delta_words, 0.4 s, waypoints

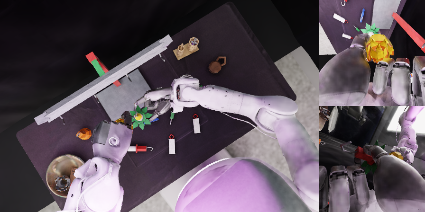R -65 844 19, -53 1 -85, 83 -21 -52, 14, tips -47 -82 192, -45 -105 193, -27 -77 97, -7 -80 91, 11 -88 81. L -114 671 -17, -19 96 22, 8 -21 97, 57, tips -54 63 196, -55 132 197, -27 77 97, -6 80 92, 12 87 83. Camera 1045, 0 100 8, 100 0 0

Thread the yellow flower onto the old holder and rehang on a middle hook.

R right 0 close 14t500500500m500500500 L right 1 up 1 away 3 tipnear 1 close 19
